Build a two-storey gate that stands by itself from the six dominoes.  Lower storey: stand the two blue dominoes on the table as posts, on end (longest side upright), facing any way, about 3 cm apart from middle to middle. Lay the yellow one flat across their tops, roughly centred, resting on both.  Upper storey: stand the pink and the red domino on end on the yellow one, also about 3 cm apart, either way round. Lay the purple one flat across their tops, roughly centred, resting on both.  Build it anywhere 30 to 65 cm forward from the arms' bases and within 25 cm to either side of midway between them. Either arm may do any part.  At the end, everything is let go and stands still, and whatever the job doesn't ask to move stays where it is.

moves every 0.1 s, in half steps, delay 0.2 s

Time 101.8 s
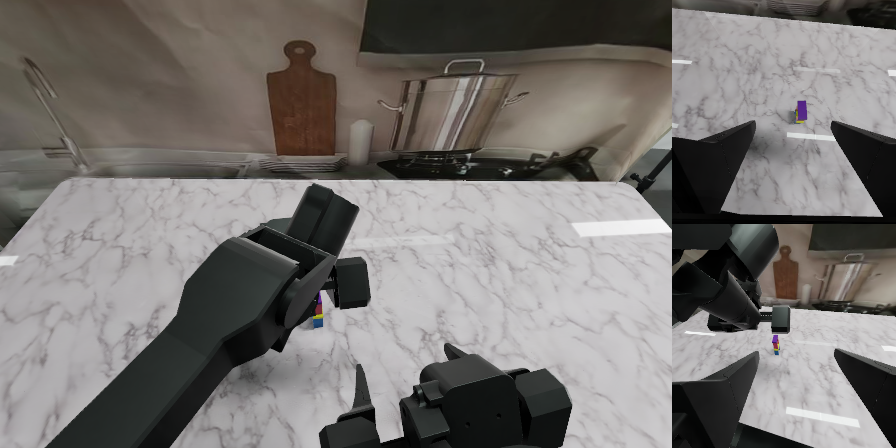C547 R516583281479542588597501523086 L485608317493582556599500514085

hold
hold
hold
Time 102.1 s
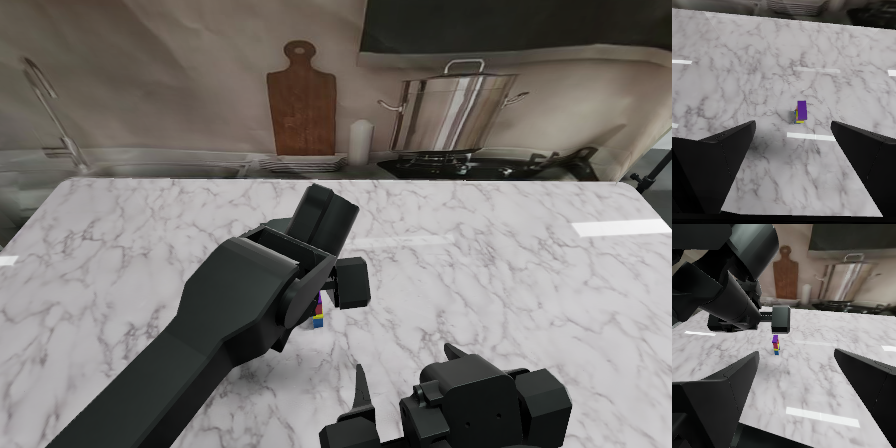C547 R516583281479542588597501523086 L485608317493582556599500514085

done
